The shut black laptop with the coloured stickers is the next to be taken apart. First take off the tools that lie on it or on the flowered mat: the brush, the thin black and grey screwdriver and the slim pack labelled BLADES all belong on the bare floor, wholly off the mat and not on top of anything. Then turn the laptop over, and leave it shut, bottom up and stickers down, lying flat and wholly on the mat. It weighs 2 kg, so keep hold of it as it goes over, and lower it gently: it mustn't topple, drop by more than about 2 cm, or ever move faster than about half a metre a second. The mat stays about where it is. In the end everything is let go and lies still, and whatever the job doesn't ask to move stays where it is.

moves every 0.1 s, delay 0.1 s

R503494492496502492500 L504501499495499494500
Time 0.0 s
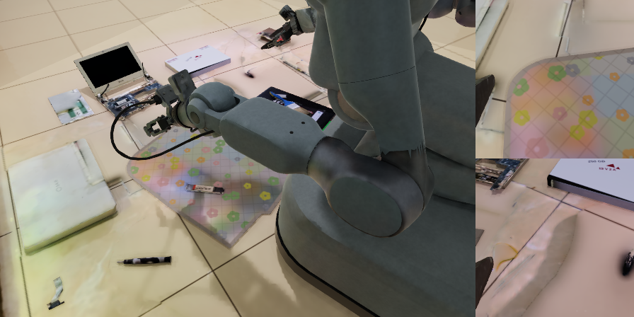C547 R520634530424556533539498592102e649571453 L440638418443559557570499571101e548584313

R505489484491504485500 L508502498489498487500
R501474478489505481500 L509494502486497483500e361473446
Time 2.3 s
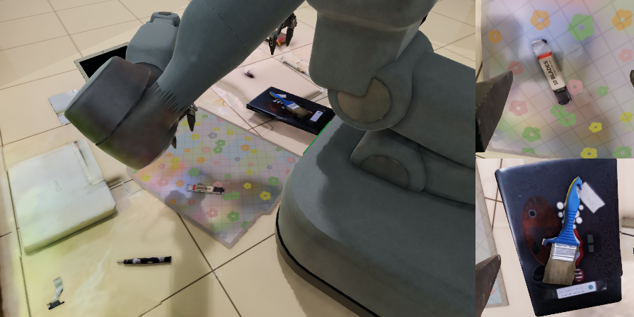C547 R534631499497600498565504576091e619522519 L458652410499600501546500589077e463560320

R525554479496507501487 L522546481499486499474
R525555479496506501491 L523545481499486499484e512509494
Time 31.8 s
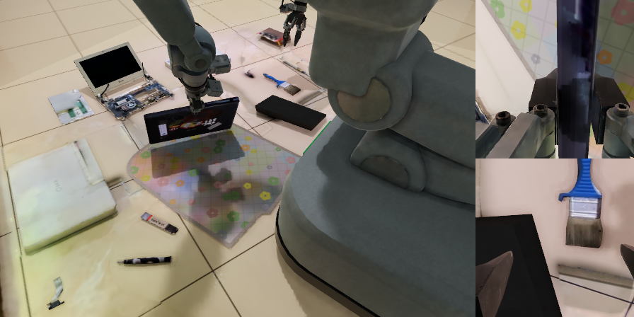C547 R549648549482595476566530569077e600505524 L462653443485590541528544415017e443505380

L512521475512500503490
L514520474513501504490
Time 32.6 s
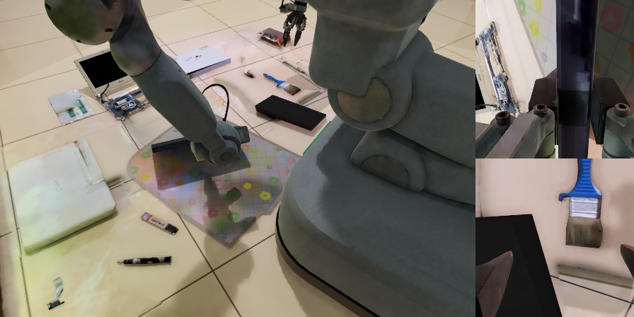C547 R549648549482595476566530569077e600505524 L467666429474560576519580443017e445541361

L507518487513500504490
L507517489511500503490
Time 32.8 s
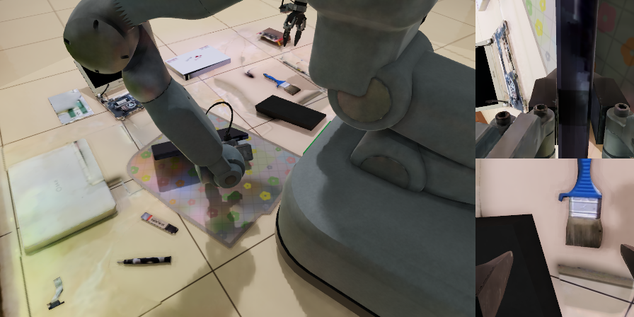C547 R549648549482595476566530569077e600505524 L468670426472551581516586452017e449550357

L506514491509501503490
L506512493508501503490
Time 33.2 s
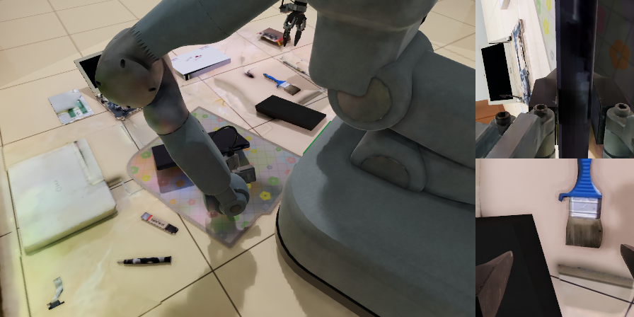C547 R549648549482595476566530569077e600505524 L468674423471539587512592463018e456561353

L505512495496500498516
L506513495495500498508
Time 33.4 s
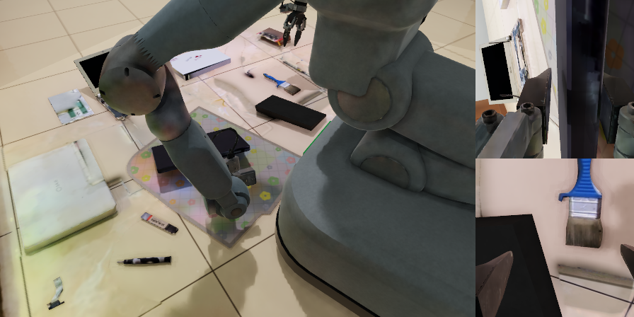C547 R549648549482595476566530569077e600505524 L468676423470540587512592462029e457562351

L506515495495501498511
L506517495496501497506
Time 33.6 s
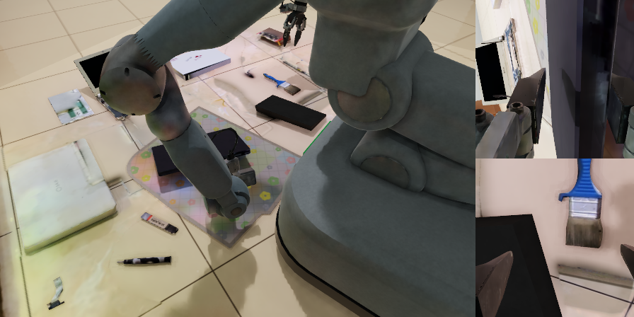C547 R549648549482595476566530569077e600505524 L468678422470542586513591460037e457562351

L506516495496500498507e504506498
L507516495496500498500e505506497
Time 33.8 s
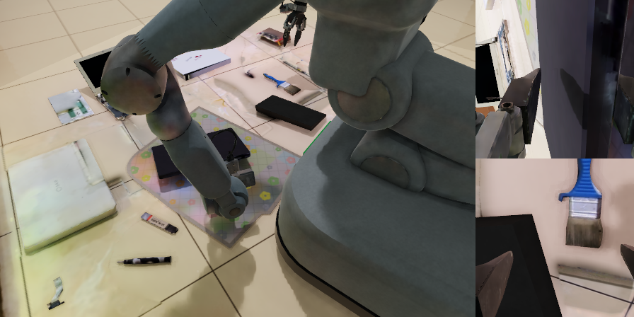C547 R549648549482595476566530569077e600505524 L468681422471544585514590458043e457563352

L509512493
L509510491
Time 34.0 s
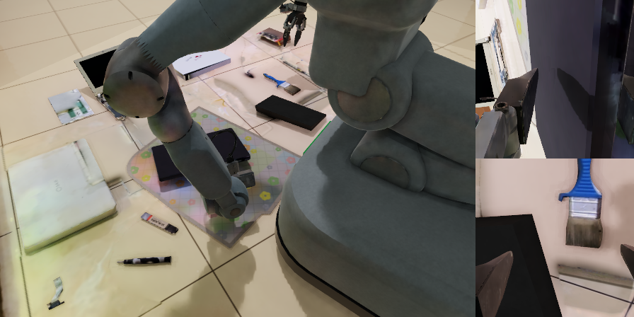C547 R549648549482595476566530569077e600505524 L468683422471546584514589456046e458564351

L511508487
L512506483
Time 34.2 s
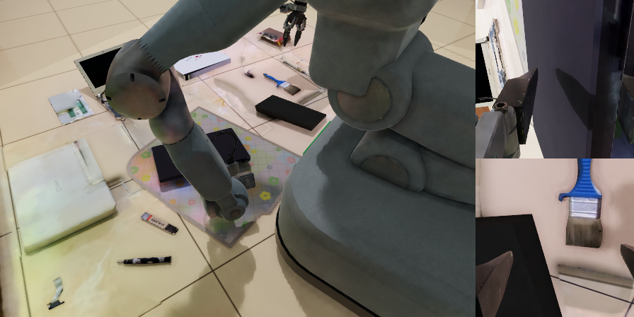C547 R549648549482595476566530569077e600505524 L468683421471546584514589456046e458564351

L513505481
L514505479
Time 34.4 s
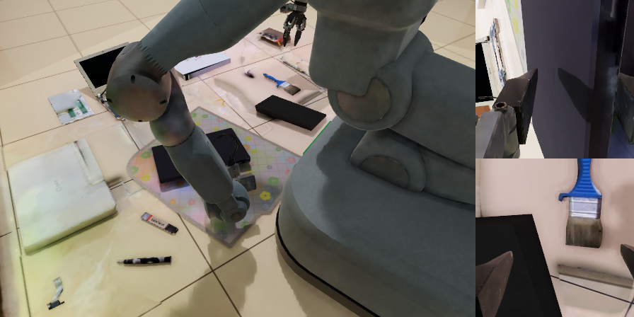C547 R549648549482595476566530569077e600505524 L469683420471545584514589457047e459565350

L514505478
L515506478
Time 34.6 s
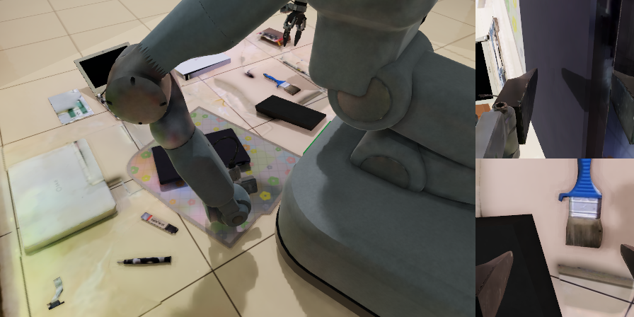C547 R549648549482595476566530569077e600505524 L470683417471545584514589457047e459565349

L515506478e505504485
L515505478e505504483
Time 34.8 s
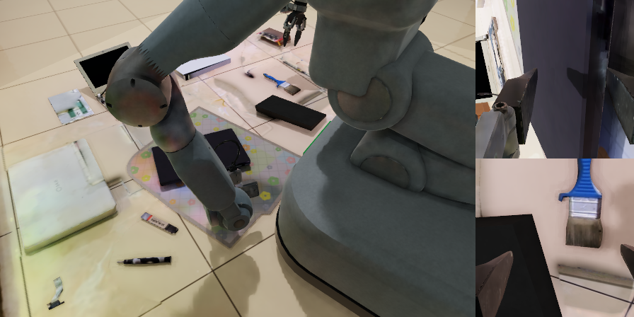C547 R549648549482595476566530569077e600505524 L471683414471545584514589457047e459565347

L512505484
L510505491
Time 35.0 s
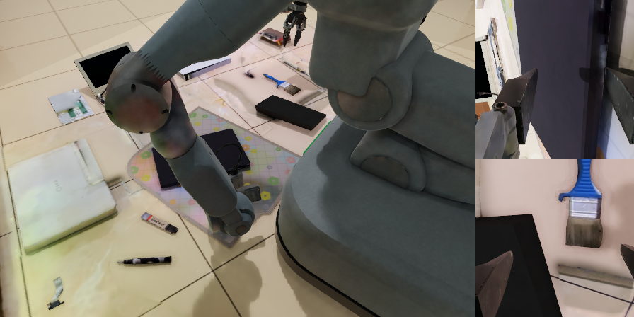C547 R549648549482595476566530569077e600505524 L471683411471545584514589457046e460565344

L510508492
L510508491
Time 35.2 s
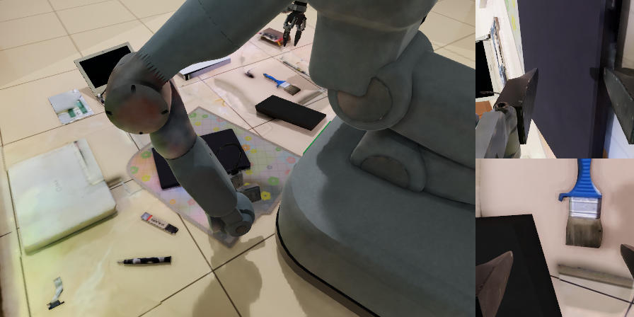C547 R549648549482595476566530569077e600505524 L471683412471545585514589457046e460565343

L510508491
L510508491
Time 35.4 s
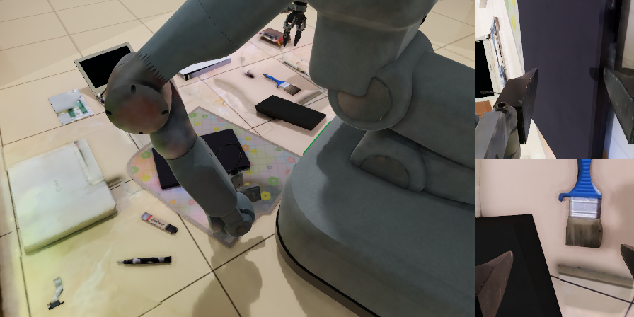C547 R549648549482595476566530569077e600505524 L472683411471545585514589457046e460565343

L508507493
L505504495
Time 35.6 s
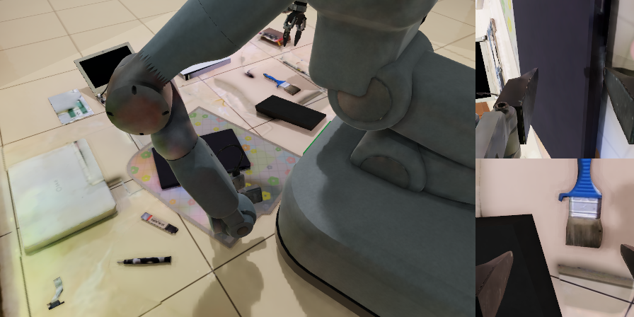C547 R549648549482595476566530569077e600505524 L473684410471546584514589456046e460565343

L503502497
L502501498
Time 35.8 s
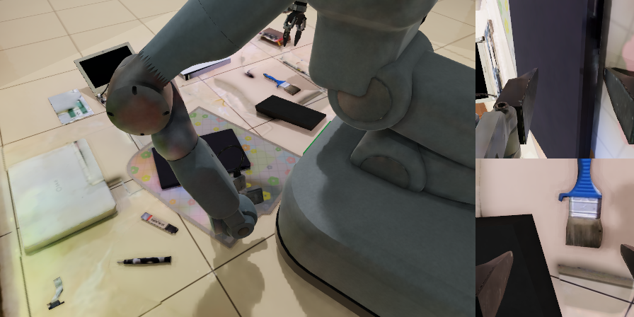C547 R549648549482595476566530569077e600505524 L474684410472547584515588456046e460566343

hold
hold
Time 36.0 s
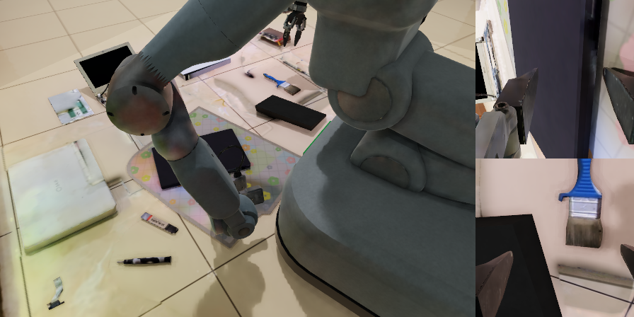C547 R549648549482595476566530569077e600505524 L474685410472547584515588456046e460566343

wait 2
L502489493
L504477486
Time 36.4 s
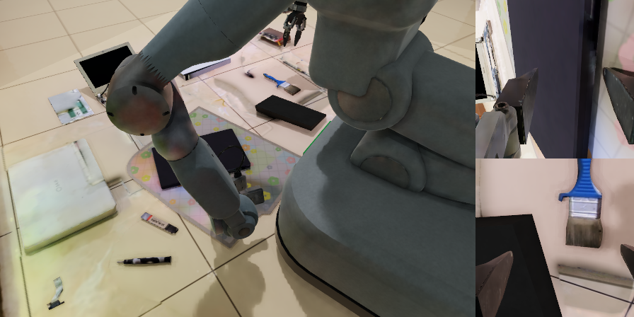C547 R549648549482595476566530569077e600505524 L474684409472547584515588455046e460565343

L504457487490500497519
L504443493479500493519
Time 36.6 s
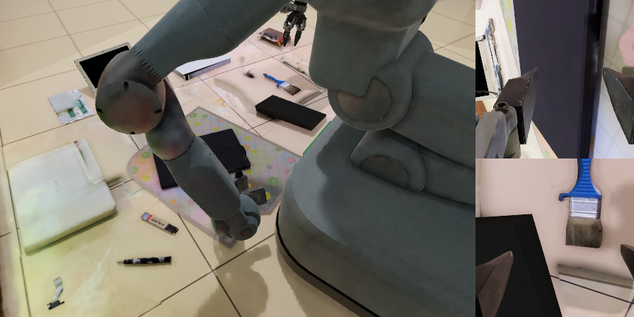C547 R549648549482595476566530569077e600505524 L475680404472551581516586451048e456559340

L503430504477500490528e457401494
L506428506476500489518e469398500
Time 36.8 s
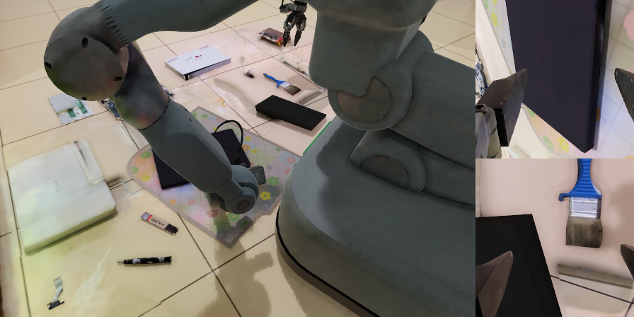C547 R549648549482595476566530569077e600505524 L475669402475566570520575437064e447542339

L505440505482500492511
L504453507488501495500
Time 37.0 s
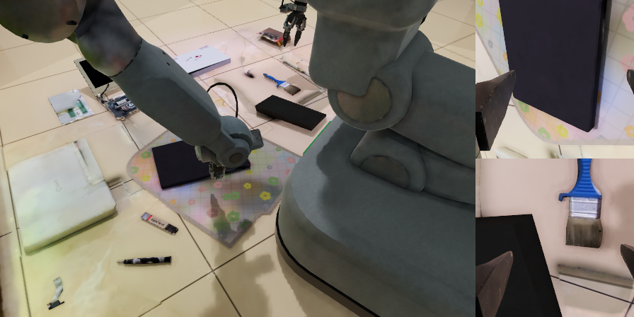C547 R549648549482595476566530569077e600505524 L475657401480579557525561425077e441524339

L501478501493501497500
L499489506
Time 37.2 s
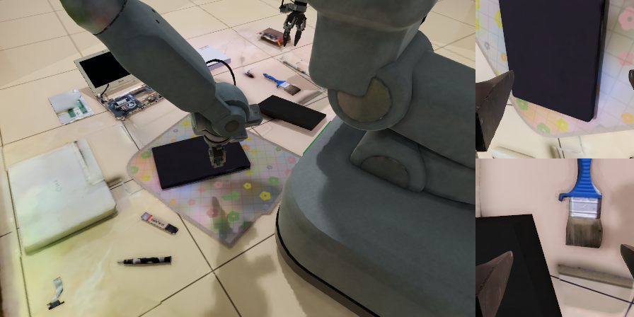C547 R549648549482595476566530569077e600505524 L476650402483584551527553420079e440514341

L499498501
L499498502
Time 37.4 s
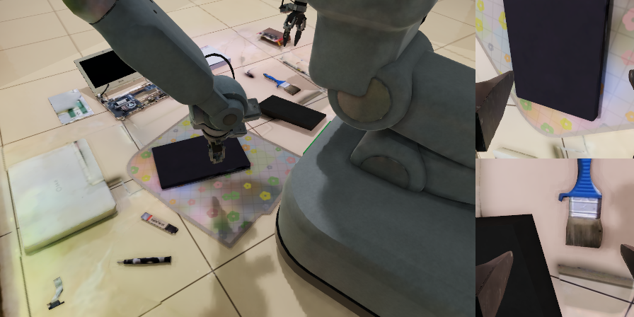C547 R549648549482595476566530569077e600505524 L476648402484585550527553420079e440511342

L498499502
L498499502
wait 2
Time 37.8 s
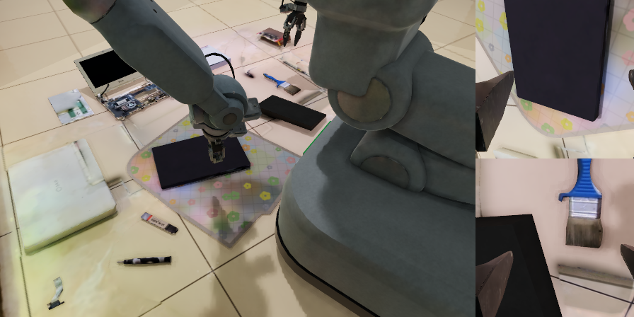C547 R549648549482595476566530569077e600505524 L476648402484585550527553420079e440511342

hold
hold
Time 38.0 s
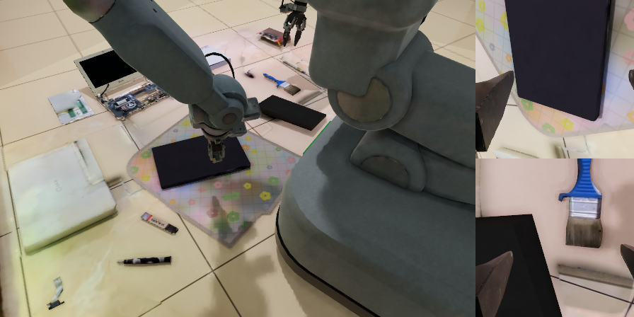C547 R549648549482595476566530569077e600505524 L476648402484585551527553420079e440511342

hold
hold
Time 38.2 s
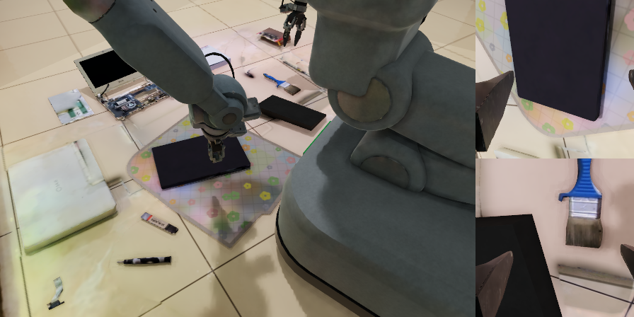C547 R549648549482595476566530569077e600505524 L476648402484585551527553420079e440511342

hold
hold
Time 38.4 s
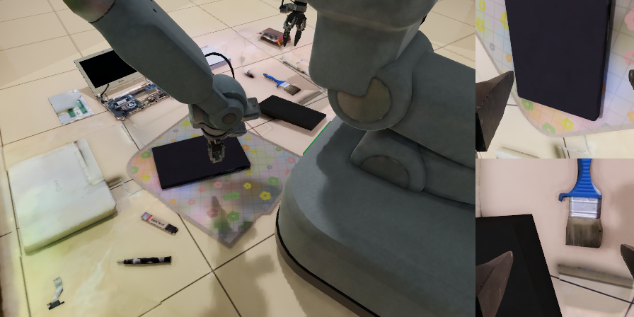C547 R549648549482595476566530569077e600505524 L476648402484585551527553420079e440511342

hold
hold
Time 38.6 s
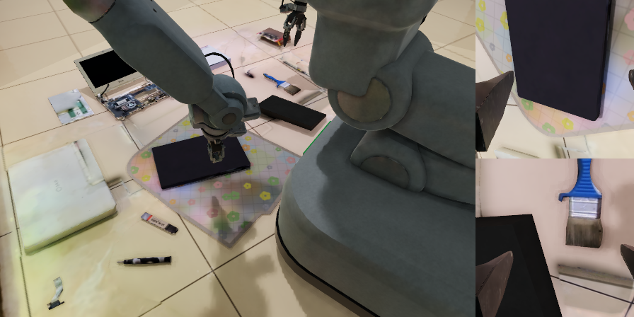C547 R549648549482595476566530569077e600505524 L476648402484585551527553420079e440511342

hold
hold
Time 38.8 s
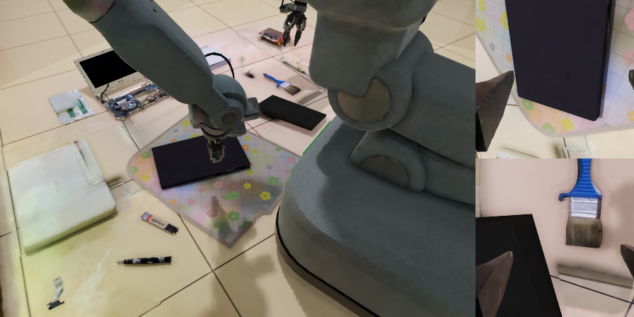C547 R549648549482595476566530569077e600505524 L476648402484585551527553420079e440511342

hold
hold
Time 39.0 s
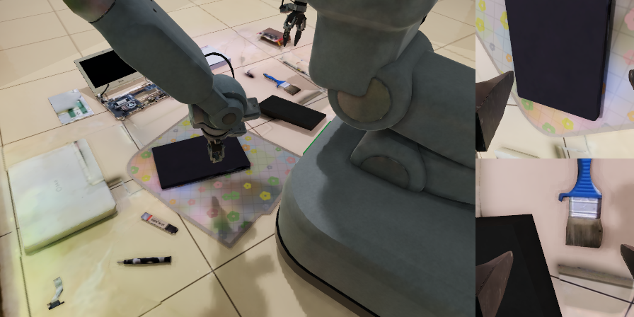C547 R549648549482595476566530569077e600505524 L476648402484585551527553420079e440511342

done
